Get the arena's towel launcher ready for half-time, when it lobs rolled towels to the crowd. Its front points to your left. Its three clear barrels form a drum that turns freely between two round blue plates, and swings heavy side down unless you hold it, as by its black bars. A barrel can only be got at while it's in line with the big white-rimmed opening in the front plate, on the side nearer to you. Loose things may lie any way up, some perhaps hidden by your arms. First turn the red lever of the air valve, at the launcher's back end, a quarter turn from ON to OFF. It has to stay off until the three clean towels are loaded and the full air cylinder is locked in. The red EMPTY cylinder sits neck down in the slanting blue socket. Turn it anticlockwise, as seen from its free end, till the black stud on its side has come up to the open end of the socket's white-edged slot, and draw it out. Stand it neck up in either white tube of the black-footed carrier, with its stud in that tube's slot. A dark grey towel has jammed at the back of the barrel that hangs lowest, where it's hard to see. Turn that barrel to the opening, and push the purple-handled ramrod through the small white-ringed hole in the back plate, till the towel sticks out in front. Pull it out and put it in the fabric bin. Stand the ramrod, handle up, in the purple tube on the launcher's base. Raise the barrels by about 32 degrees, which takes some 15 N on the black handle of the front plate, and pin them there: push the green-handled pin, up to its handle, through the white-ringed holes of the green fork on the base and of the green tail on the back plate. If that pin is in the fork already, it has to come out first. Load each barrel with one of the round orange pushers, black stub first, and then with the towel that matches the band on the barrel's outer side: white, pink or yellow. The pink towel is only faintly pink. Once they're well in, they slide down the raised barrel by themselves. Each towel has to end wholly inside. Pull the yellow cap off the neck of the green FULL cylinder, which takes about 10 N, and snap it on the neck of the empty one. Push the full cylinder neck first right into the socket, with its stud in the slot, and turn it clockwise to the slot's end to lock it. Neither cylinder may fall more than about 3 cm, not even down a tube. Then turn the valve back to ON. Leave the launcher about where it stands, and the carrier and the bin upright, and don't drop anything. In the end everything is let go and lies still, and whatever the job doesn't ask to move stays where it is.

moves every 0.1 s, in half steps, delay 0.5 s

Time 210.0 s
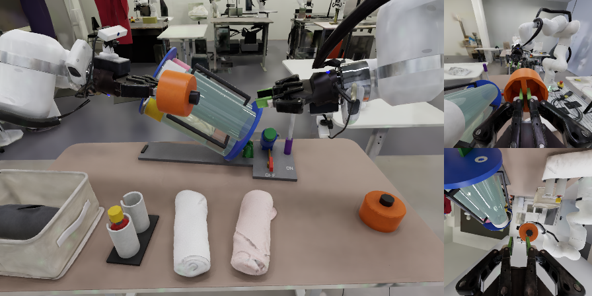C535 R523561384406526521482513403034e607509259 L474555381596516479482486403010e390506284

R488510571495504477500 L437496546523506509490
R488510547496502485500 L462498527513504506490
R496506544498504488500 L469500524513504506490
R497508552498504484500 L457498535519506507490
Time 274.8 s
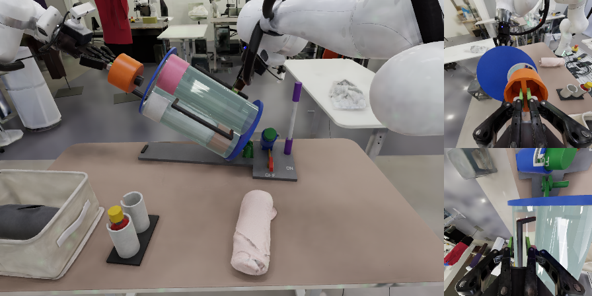C535 R513584453462587530474521406034e575528319 L430556430585551487486498401010e388523322

hold
hold
hold
hold
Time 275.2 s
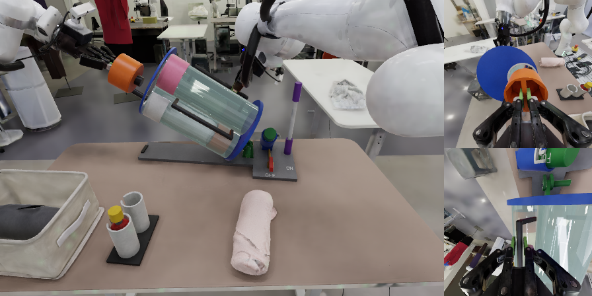C535 R512584454462587530474521406022e574529319 L430556430585551487486498401010e388523322

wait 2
R501496492502502500500
R502492486
R503486466508504499500
R504482452512508498500
R501484434516510498500
R496490427514508498500
R489502432512508498500
R488510442510508497500
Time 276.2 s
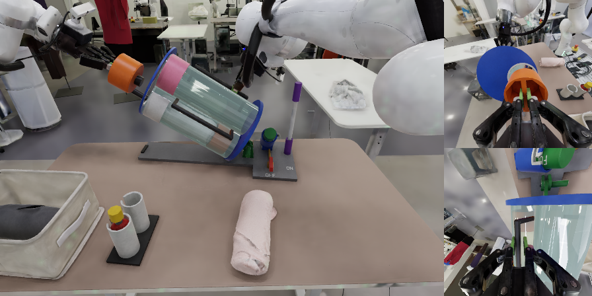C535 R513583451462587532473522406023e575526316 L430556430585551487486498401010e388523322

R488514454508506499500
R491512464508504499500
R493508475506504499500
R495508479504504501500
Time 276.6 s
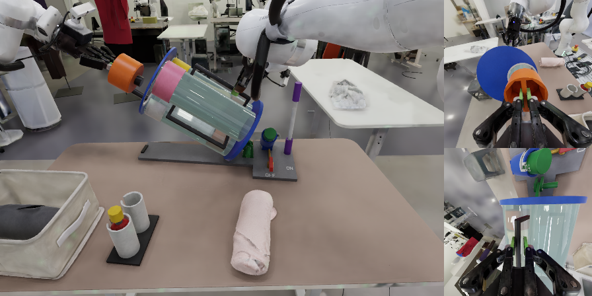C535 R514579439466583543467533411023e579516302 L430556430585551487486498401010e388523322

R494508481504502501500
R496506485
R496506487502502498500
R495506489502504498500
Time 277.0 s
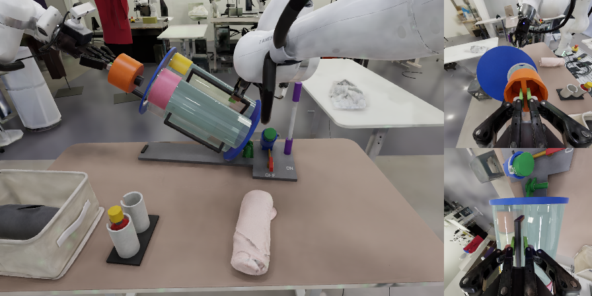C535 R511580430469581550464539415023e581512293 L430556430585551487486498401010e388523322

R496506487
R494506487504502501500
R497504492502500500477
R498502498502500500477
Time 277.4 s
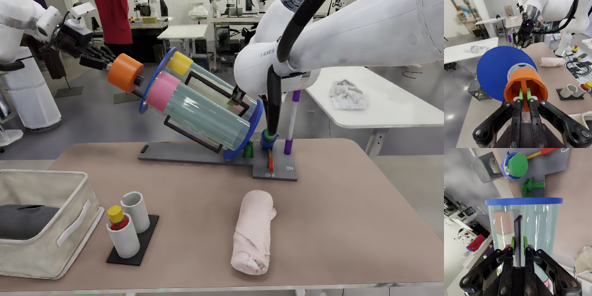C535 R510581427469579552463541416023e583511291 L430556430585551487486498401010e388523322

R500502500500500500481
R498502500500500500485
R498502500500500500485
R498502500500500500485
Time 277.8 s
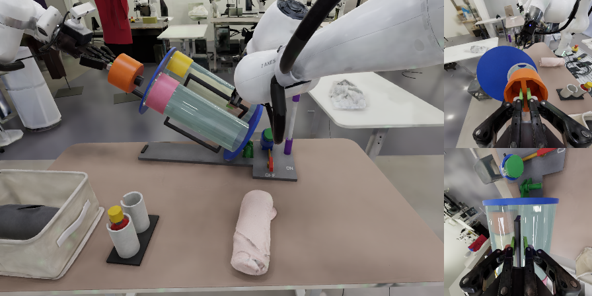C535 R510582425471579554462543418021e583511289 L430556430585551487486498401010e388523322

hold
hold
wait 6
L504504501500500502490
L508506501
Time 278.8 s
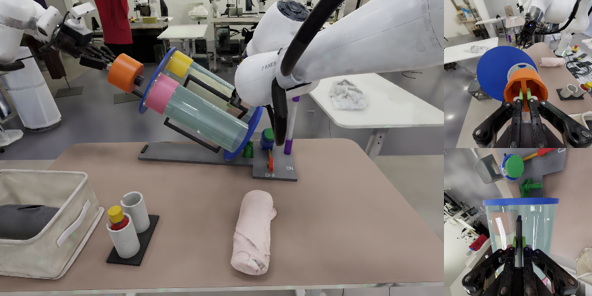C535 R510582425471578555462543418015e583511289 L430556430585551487486498401010e388523322

L516514502499498504490
L522518503501498504490
L526520500501498504490
L527520498
L523518495502498502490
L523518495
L523516491
L525518493
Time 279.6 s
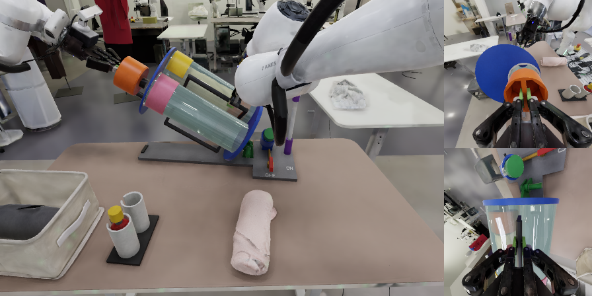C535 R510582425471578555462543418015e583511289 L434559431584553488487498401010e390523321

L529522494
L529520492
L523514495
L517512496
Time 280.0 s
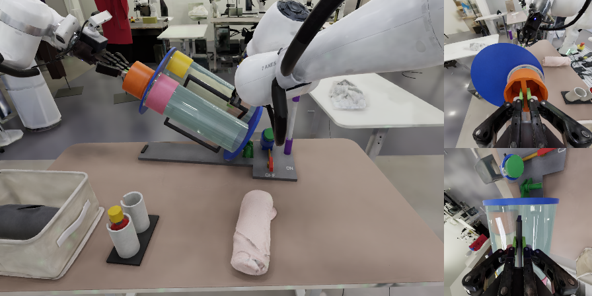C535 R510582425471578555462543418015e583511289 L439562431584554489488499401010e392522320

L513510496
L517512494
L515510496
L510506497
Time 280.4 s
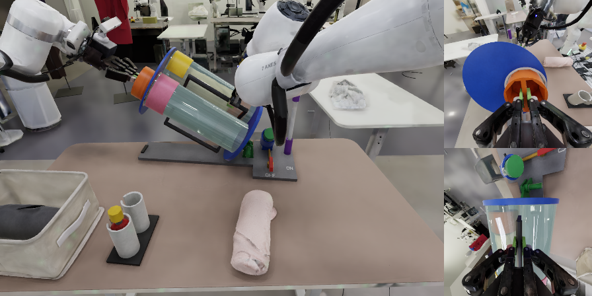C535 R510582425471578555462543418015e583511289 L445566430583554489488498401010e393521318

L506504497
L508506497
L511508495
L510506497
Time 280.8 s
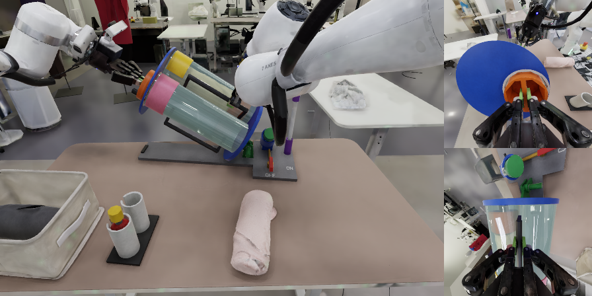C535 R510582425471578555462543418015e583511289 L448568430583554489488498401010e394520318

L504502497
hold
hold
hold
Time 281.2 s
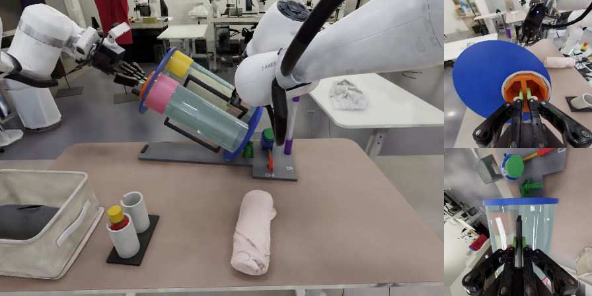C535 R510582425471578555462543418015e583511289 L450570429583554489488498401010e395520318

hold
L500500498500500500519
L500500500500500500519
L500500500500500502519
L500500500500500502510
hold
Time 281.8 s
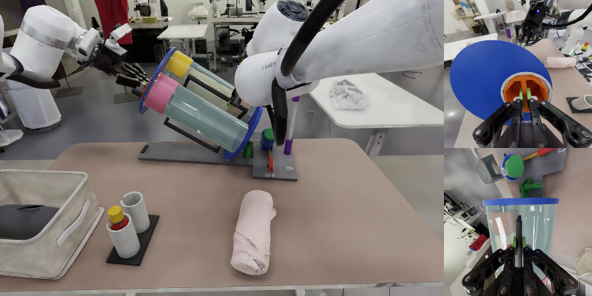C535 R510582425471578555462543418015e583511289 L451570429583554489488499401010e395520317

hold
hold
hold
hold
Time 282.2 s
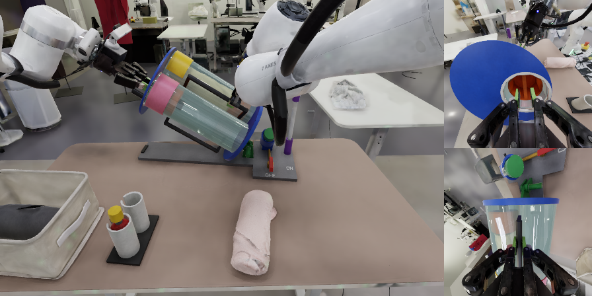C535 R510582425471578555462543418015e583511289 L451570429583554489488499401029e395520317

hold
hold
hold
L488494502
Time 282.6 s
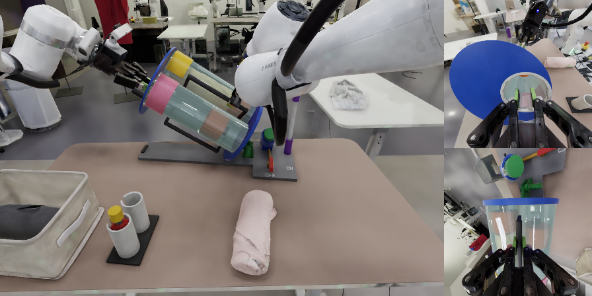C535 R510582425471578555462543418015e583511289 L451570429583555489488499401030e395520317

L477486503
L447468507
L426456508
L430460495498498502540
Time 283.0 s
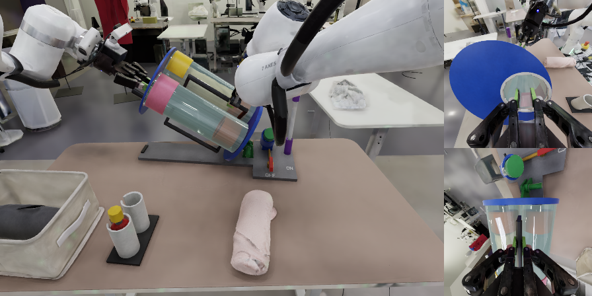C535 R510582425471578555462543418015e583511289 L451570429583555489488499401030e395520317

L448472479496492503540
L490496456495486505540
L510514439495480507540
L524524439497482508535
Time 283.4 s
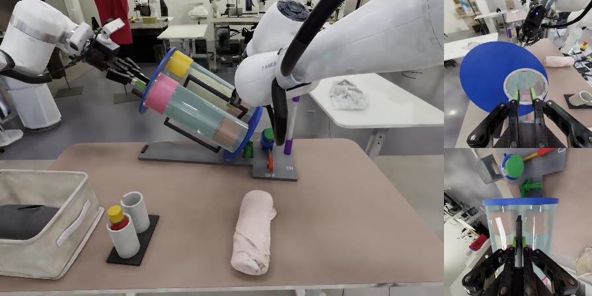C535 R510582425471578555462543418015e583511289 L444566430583555490489499401030e393520317

L522524442497482510526
L520524442495482509516
L527526437495480509507
L518518456497486506500
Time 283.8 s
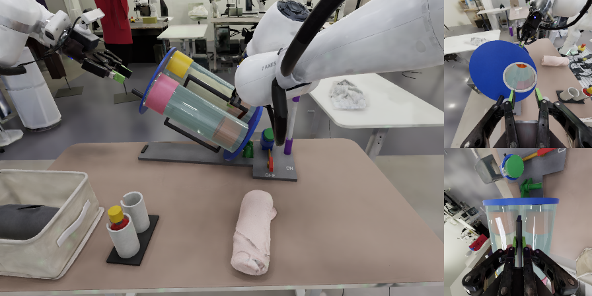C535 R510582425471578555462543418015e583511289 L435561425582557494496495400056e390516311

L516520458497488506500
L519524450495484507500
L529528433495480509500
L517516452497486508500
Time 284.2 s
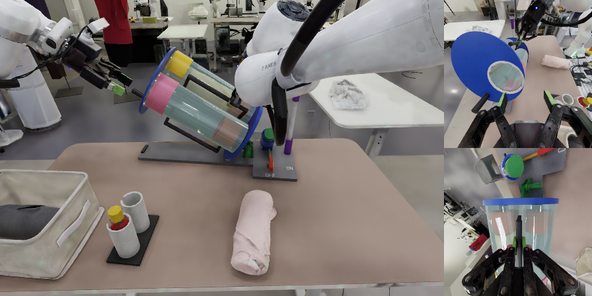C535 R510582425471578555462543418015e583511289 L440566413578563502510491401086e389508293

L514518457497488508500
L521524452495484509500
L529528431497480510500
L514518454497486506500
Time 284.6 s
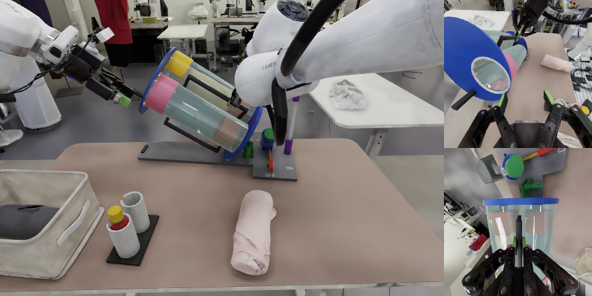C535 R510582425471578555462543418015e583511289 L444570403574567508521488403086e387506280

L512518459497486506500
L519522452495484509500
L527528431496480512500
L512518453497486508500
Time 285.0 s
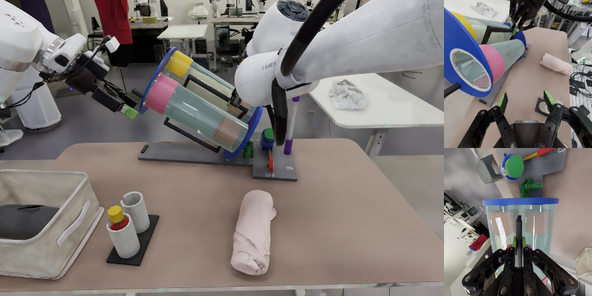C535 R510582425471578555462543418015e583511289 L449574392569571513533486407086e385505268

L509520461497488508500
L517522452495484509500
L525526433494480511500
L512518453497486506500
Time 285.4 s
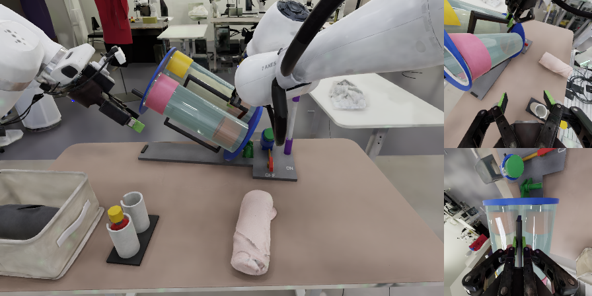C535 R510582425471578555462543418015e583511289 L453578382563575518544485411086e384506257

L509520461497486508500
L516524454495482509500
L525528435496480512500
L512516457499488506500
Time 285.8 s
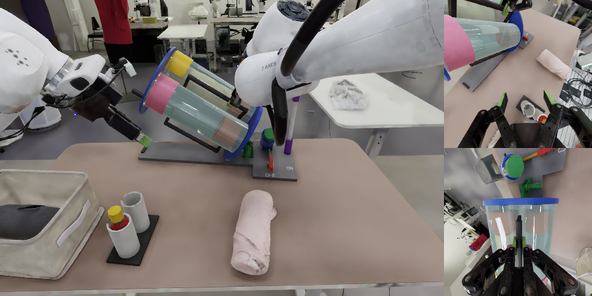C535 R510582425471578555462543418015e583511289 L457582371557579522554484417086e383509247

L511520463497488508500
L518524454495482509500
L527530437494480511500
L512516459499486506500
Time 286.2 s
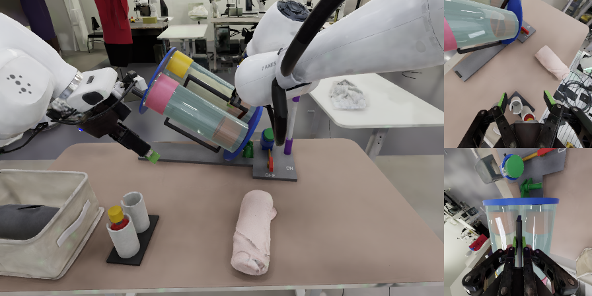C535 R510582425471578555462543418015e583511289 L461586361550583525564484425086e384512238

L520522474497488508500
L538530473495484507500
L551534465494482511500
L552530477497482510500
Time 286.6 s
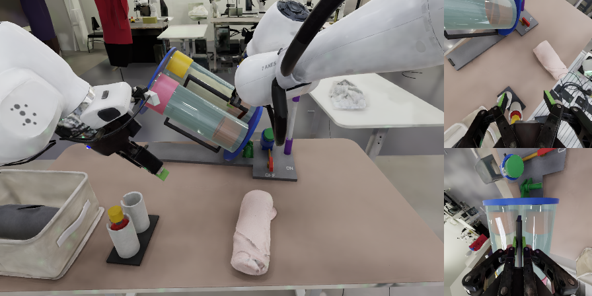C535 R510582425471578555462543418015e583511289 L466590351542587527573486433086e385516230

L554532487495484509500
L560536490495486507500
L537522497499490506500
L537522495499490506500
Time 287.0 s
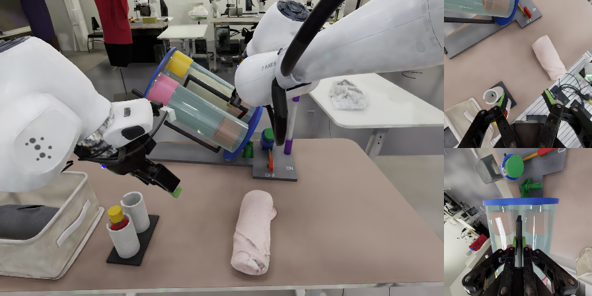C535 R510582425471578555462543418015e583511289 L473595343535589528580487442086e388518226

L548528490497486508500
L564536488495484509500
L540522499497490506500
L537524495497490506500
